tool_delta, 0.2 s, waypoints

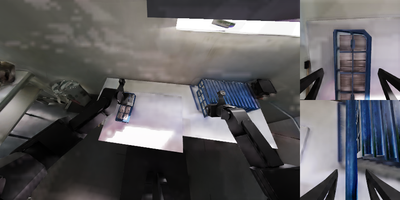R 356 552 235, -2 83 56, 100 -1 4, 49. L -174 524 281, 6 94 33, 98 0 -18, 98. Base. Camera 634, -3 88 47, 100 3 0

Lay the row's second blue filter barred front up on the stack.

R496498504500499500501 L500500500500500500502 B500500500
